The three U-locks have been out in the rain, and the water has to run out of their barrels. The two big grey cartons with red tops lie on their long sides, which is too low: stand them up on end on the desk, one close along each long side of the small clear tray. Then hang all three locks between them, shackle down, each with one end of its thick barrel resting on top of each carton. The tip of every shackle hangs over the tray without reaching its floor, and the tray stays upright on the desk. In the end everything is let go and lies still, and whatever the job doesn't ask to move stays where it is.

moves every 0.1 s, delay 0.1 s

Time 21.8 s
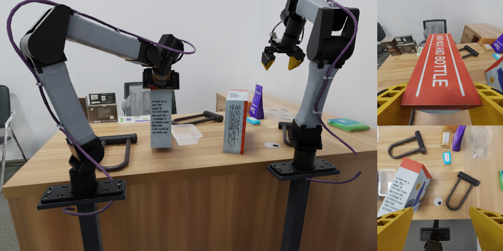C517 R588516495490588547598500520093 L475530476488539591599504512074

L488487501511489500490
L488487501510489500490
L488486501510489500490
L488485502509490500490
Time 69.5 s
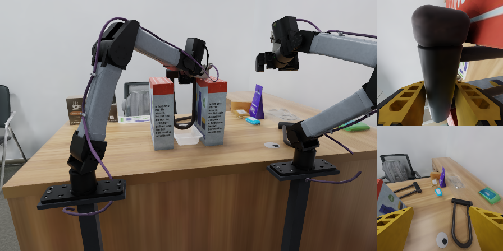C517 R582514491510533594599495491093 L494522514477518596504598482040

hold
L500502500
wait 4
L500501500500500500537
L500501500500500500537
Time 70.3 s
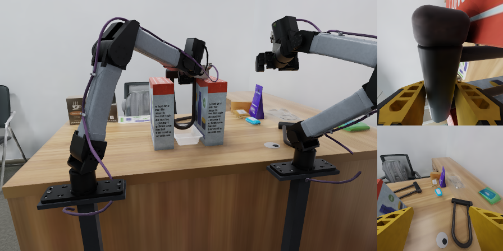C517 R582514491510533594599495491093 L494522514477518596504598483044

L500502500499500501531
L500515497493501506500
L500516497493501507500
L500516497493501506500
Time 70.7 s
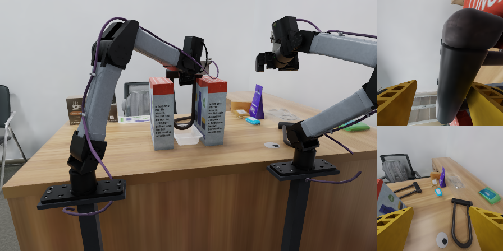C517 R582514491510533594599495491093 L494519515478513597509599488076

L500516497493501506500
L500515497493501506500
L500515497493501506500
L500515497493501506500
L501514497494501506500
L501511498495501504500
L501509498496501503500
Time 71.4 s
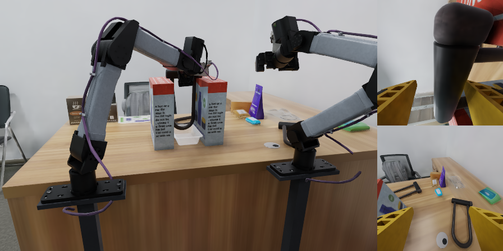C517 R582514491510533594599495491093 L494521515477516596506599485076

L502506499498501502500
L502504499
L502502500
L502502500
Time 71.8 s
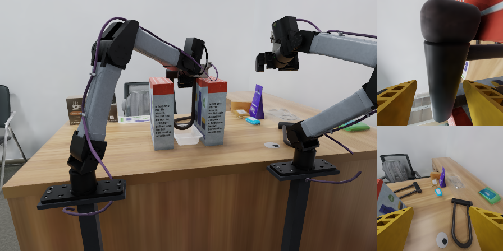C517 R582514491510533594599495491093 L493522514477518596504598483076

L502502500
L501502500
hold
R493505513498498500463 L502501494
R486510525495497499463 L504500488
R480513535493495498480 L504497484
R479512531493494498500 L505496485
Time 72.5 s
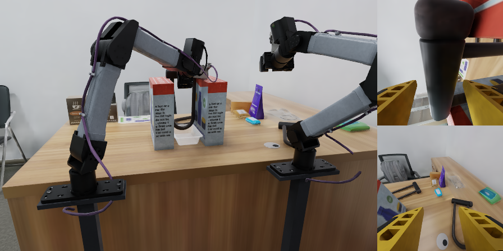C517 R581517496511537592599493491056 L494523512478518596503598482076

R479509530495493499500 L504495483
R479505531497492500500 L502495481500497499500
R477504537497492500500 L500496478500496498500
R480504531497493500500 L499497481500496498500
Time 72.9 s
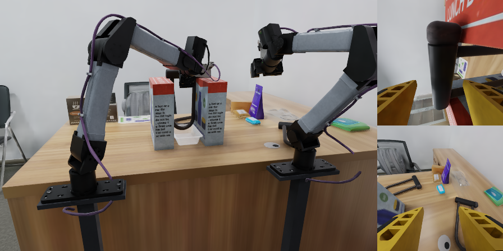C517 R576522505509545589599490495056 L496521508480518596504598482076

R479506531497492500500 L495491480500495495500
R479506532497492501500 L492484479501494492500
R477509539496491500500 L491476475501493490500
R481509531496492500500 L492478479502493491500
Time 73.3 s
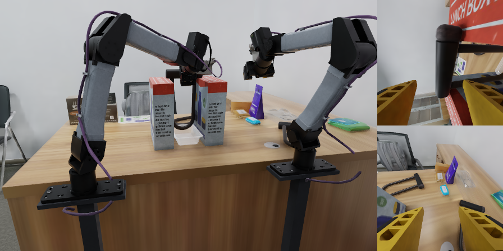C517 R571526514506550587599488500056 L496518503480519596509598483076

R481510530496492500500 L483475484502492490500
R480509532497492500500 L473473487502491489500
R477512539496491500500 L465469487503490488500
R481512531497492500500 L471471489503492489500
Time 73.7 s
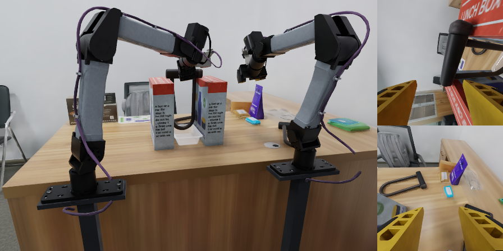C517 R565532526502555583599486507056 L493511497478520596519597484076

R481513530496492500500 L463477493503491490500
R480513532497492500500 L456485496501490491500
R478515539496491500500 L450491496500490492500
R482515530496492500500 L460498496499492494500
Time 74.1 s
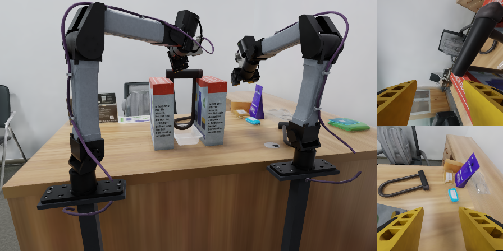C517 R561536534499558581598485512056 L483503495474519595529595489076

R483517529496492500500 L463504496498494494500
R481517530496492500500 L464509497497495494500
R478521537496491499500 L456511496496494494500
R482520529496492499500 L465507497497495495500
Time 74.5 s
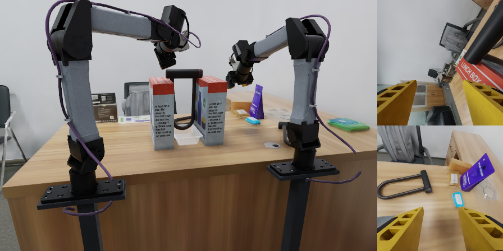C517 R556541545495562578597485518056 L469501493469521593537593491076

R482522527496492499500 L466506496498495494500
R481521529496492500500 L465509497498495494500
R478524535496491500500 L457513496497494493500
R483524526495492499500 L466510497497495495500
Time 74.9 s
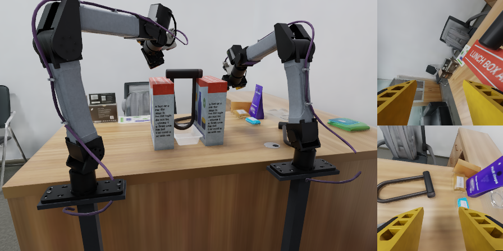C517 R551546553492564577596484523056 L458501492465523591542591493076

R482528523494492499500 L467509496498496494500
R480529524494491499500 L466510496498496494500
R477533529494491499500 L458513496497495493500
R482534519493492498500 L468510497498496494500
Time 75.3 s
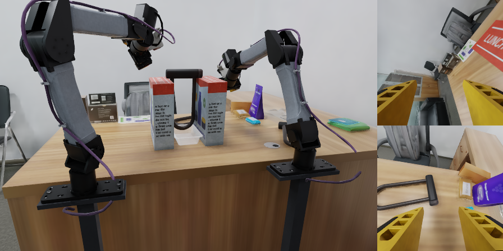C517 R546550562489564576595483528056 L446502490461525589547588495076

R482539516492491497500 L470510496498497494500
R480540516491491497500 L468513496498497493500
R477540521492490498500 L461514496498495493500
R481540514491491498500 L469511496498496494500
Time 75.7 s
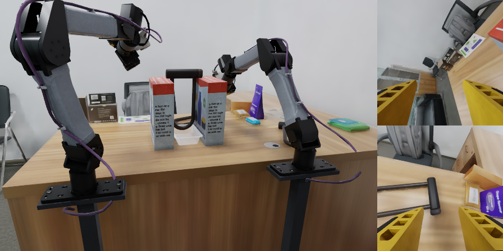C517 R540558572486565574593482533056 L432503488457527586552586499076

R486541507491491497500 L476510497498497494500
R489539504491492497500 L481510498498498495500
R489536505492492498500 L479512498498498495500
R490535504492493498500 L482511498498498495500
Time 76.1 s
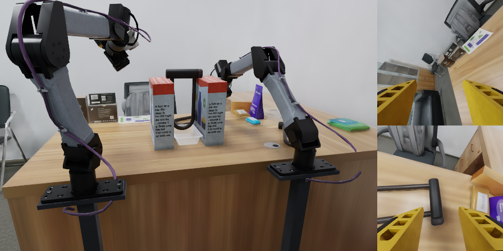C517 R538564576484568572591481537056 L425504487455529585555584501076

R491534501492493498500 L485509498498498496500
R493532499492494498500 L489508499499499496500
R493530498492494499500 L490509499498499496500
R494529499492494499500 L490509499498498497500
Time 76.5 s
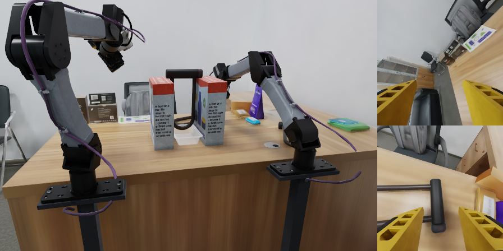C517 R536568579483569570589480541056 L420505486455530584557582501076

R494529499493495499500 L490507499499498497500
R495530498493495499500 L489507499499498497500
R497529496492496499500 L491507499499498497500
R497526496493496499500 L494506500499499497500
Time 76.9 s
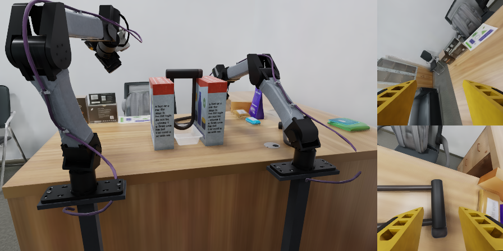C517 R535570580482570569588480543056 L418506486454531583558582501076

R497523495493496499500 L498506501
R498522495493496500500 L498506501
R498522495493496500500 L497506500
R498523495493497500500 L497506500
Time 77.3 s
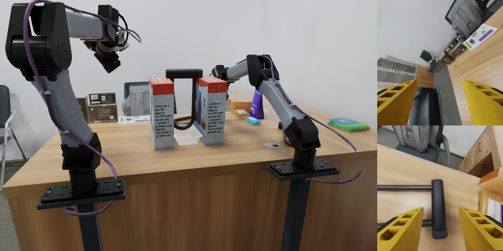C517 R534570580481570569588481544056 L417506486455531583558581501076

R500522494494498499500 L497505500
R501515496496499499500 L499505501
R501505498 L499504501
L500503501
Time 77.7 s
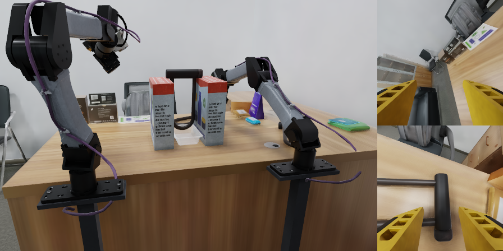C517 R534576579480574565587482546056 L417506486454532583560580502076

L500503501
L500502501
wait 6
R501506503
R501512507
R500521511
R500526514
